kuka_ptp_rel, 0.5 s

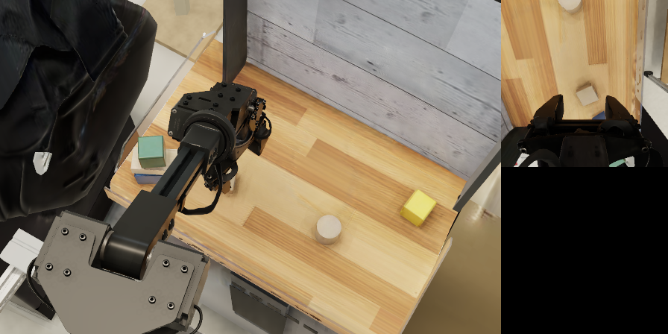R joints 10 3 35 0 50 -71, 264 40 87, 3 0 -100, -98 18 -3, 50. Camera -12 -119 869, 33 17 -93, 46 -89 0

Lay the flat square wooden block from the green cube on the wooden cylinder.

PTP_REL {A1 2.51, A2 4.37, A3 0.35, A4 0.07, A5 -4.78, A6 -17.58}
GRIP(51.6)
